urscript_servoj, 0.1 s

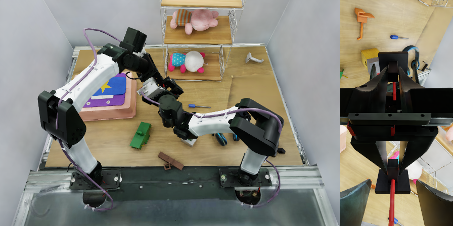R joints 61 99 49 47 47 -33, 333 14 197, 97 24 -5, 23 -79 57, 77. L joints -30 101 95 -49 12 -54, 354 33 215, 39 -46 -80, 23 -79 57, 16. Camera -167 -19 861, 49 2 -87, -1 -100 -2
servoj([1.0703, 1.7284, 0.8515, 0.8120, 0.8182, -0.5682]) # right
rq_move(14) # right
servoj([-0.5306, 1.7673, 1.6665, -0.8488, 0.2028, -0.9408]) # left
rq_move(205) # left

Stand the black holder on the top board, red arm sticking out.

servoj([1.0703, 1.7284, 0.8516, 0.8138, 0.8182, -0.5682]) # right
rq_move(29) # right
rq_move(255) # left
